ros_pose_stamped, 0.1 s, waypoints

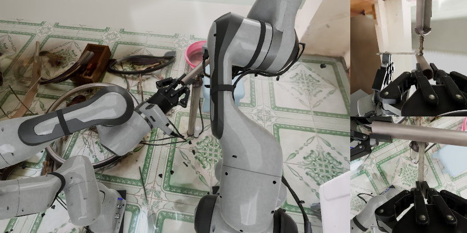R 285 -224 557, 14 16 -98, 79 -61 1, 12. L 298 -91 561, 72 -69 1, 69 72 3, 27. Camera -192 -46 1131, 52 0 -86, -4 -100 -2
right_pose: {position: {x: 0.2848, y: -0.2237, z: 0.5566}, orientation: {x: -0.891, y: -0.441, z: -0.098, w: 0.041}}
right_gripper: {position: 0.0120}
left_pose: {position: {x: 0.2977, y: -0.0911, z: 0.5612}, orientation: {x: 0.273, y: 0.647, z: -0.255, w: 0.665}}
left_gripper: {position: 0.0266}

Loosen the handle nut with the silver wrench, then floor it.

right_pose: {position: {x: 0.2696, y: -0.1927, z: 0.5492}, orientation: {x: -0.947, y: -0.295, z: -0.120, w: 0.042}}
right_gripper: {position: 0.0001}
left_pose: {position: {x: 0.2956, y: -0.0924, z: 0.5613}, orientation: {x: 0.276, y: 0.644, z: -0.255, w: 0.666}}
left_gripper: {position: 0.0000}
